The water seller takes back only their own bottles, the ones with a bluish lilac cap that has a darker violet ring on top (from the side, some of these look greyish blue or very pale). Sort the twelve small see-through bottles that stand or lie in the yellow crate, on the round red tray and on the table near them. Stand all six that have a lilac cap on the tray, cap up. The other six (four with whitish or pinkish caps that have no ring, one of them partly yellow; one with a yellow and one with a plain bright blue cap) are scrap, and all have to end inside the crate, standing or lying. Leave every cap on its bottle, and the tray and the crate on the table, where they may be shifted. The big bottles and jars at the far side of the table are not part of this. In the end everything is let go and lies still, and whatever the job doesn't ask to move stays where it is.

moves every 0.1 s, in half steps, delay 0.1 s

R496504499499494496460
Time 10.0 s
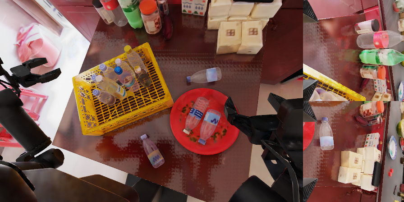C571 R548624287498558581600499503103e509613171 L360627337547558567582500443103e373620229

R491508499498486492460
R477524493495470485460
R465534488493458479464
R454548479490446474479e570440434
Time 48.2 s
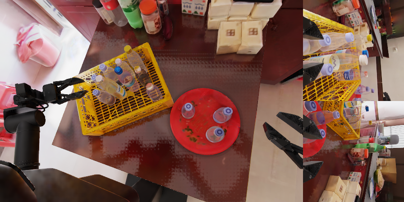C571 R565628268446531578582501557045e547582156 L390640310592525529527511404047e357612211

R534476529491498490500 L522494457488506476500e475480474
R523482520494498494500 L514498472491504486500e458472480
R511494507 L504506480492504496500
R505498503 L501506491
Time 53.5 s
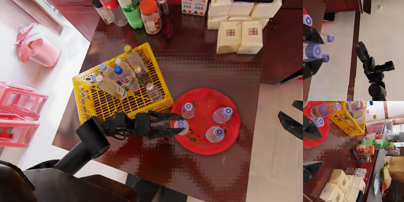C571 R572624274447539575582500558045e554578161 L502635263599511501501497400028e371616208

L550528486504496501490
L532514488e502510533
L514506498e487506533
L503504497
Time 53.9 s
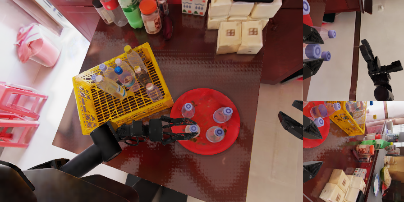C571 R572624274447539575582500558045e554578161 L511640260599511504504499400028e376618210

hold
hold
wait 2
L499514498
L499528498501498502490
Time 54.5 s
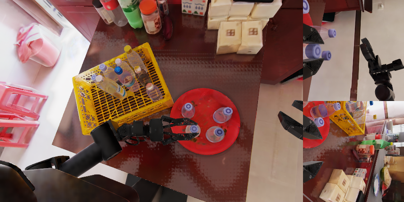C571 R572624274447539575582500558045e554578161 L511640260599511503503499400028e375618212

L499528498
L501516497e486504529
L502506499e486504529
hold
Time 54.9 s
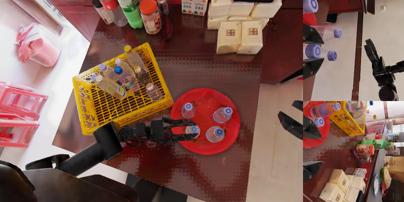C571 R572624274447539575582500558045e554578161 L511645260599512505505499400028e374618215

hold
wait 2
L498500501500500500519
L498500501500500500519
L485496500500500500517
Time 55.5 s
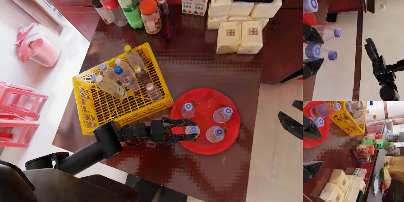C571 R572624274447539575582500558045e554578161 L511645260599512504504499400034e373618216

L473490500500500500507e466494513
L442478501e439484505
L416470501
L395464526501502504500
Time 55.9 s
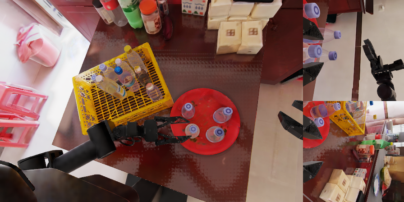C571 R572624274447539575582500558045e554578161 L503641261599511504504499400046e365616218

L385466548502504508500
L382462566507504508500
L384462570507506510500e422454520
L384462572506506513500e431452520
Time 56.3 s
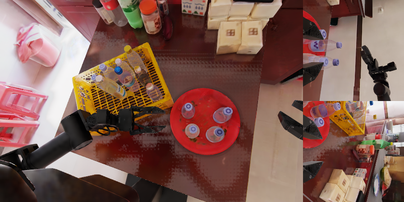C571 R572624274447539575582500558045e554578161 L481633270599515501501501400046e348608221

L385458576505502511500
L387460573506502513500
L386462571507504515500
L386462571507504515500
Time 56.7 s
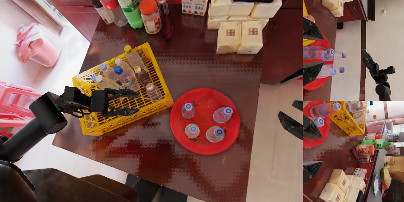C571 R572624274447539575582500558045e554578161 L458624285598522499498504400046e335598226

L385464574507502515500e461450514
L382472572505502517500e469458508
L382476572503500516500
L391490566501496516500
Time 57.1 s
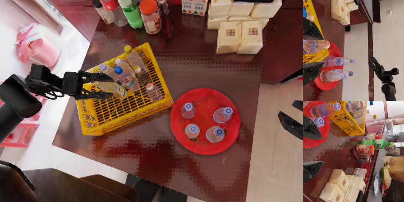C571 R572624274447539575582500558045e554578161 L435617299595532497494507400046e326588230

L400504556499496517500
L406524546497496516500
L406536548495492516500e498496507
L404556549493490519500e500500508
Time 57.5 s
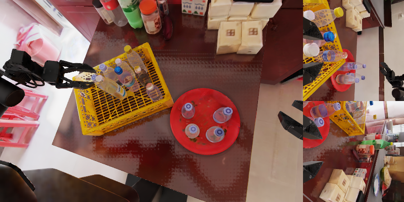C571 R572624274447539575582500558045e554578161 L415619310591542498496505400046e323582233

L403562553496490520500
L418558545495492518500
L437548532494492514500
L458532521497494509500
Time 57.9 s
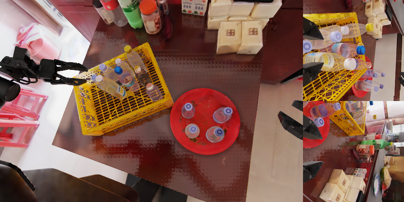C571 R572624274447539575582500558045e554578161 L397631319584554502502500400046e323581235

L473520513498498507500
L489510504
Le504508499
Le505510496
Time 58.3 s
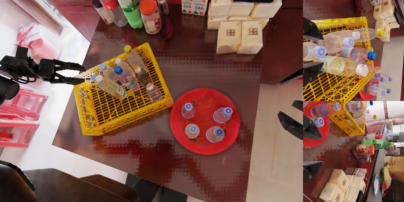C571 R572624274447539575582500558045e554578161 L392635322582557503504499400046e323580237

hold
hold
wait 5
L511510501
L521522500
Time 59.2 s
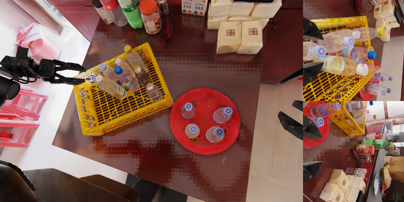C571 R572624274447539575582500558045e554578161 L393635322582557503504499400046e323582237

L531536499
L535540499
L530530501
L523520501
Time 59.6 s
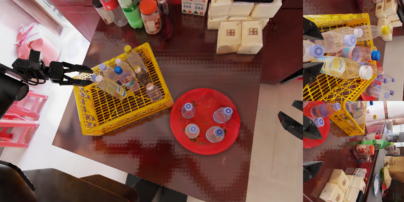C571 R572624274447539575582500558045e554578161 L398642322582557503504499400046e325584238

L511510503
L504504499
hold
hold
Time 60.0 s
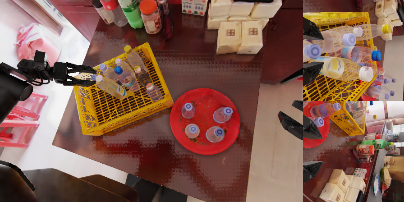C571 R572624274447539575582500558045e554578161 L400643322582557503504499400046e326586239

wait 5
L500500500501500497460
L500500500501500497460
L498504501500498500465
L498504501498500501473
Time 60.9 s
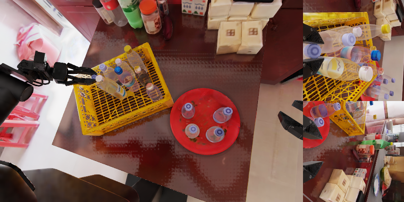C571 R572624274447539575582500558045e554578161 L401643322583556503504500400028e326586239

L498502501498500501473
L498502501498500501473
L499488498
L499474498500498500490
